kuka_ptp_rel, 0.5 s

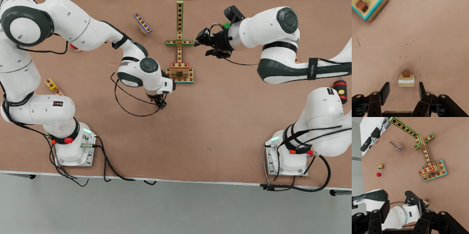R joints 86 -37 -27 -149 -32 153 101, 257 -73 405, 32 56 -77, -21 -75 -63, 60. L joints 2 26 -61 -146 48 149 -55, 181 127 39, -1 0 -100, -70 -71 1, 60. Camera -307 -3 1138, 36 2 -93, 5 -100 -1

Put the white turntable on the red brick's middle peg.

L: PTP_REL {A1 -3.62, A2 1.93, A3 4.17, A4 0.84, A5 3.69, A6 0.90, A7 -2.83}
L: GRIP(51.5)
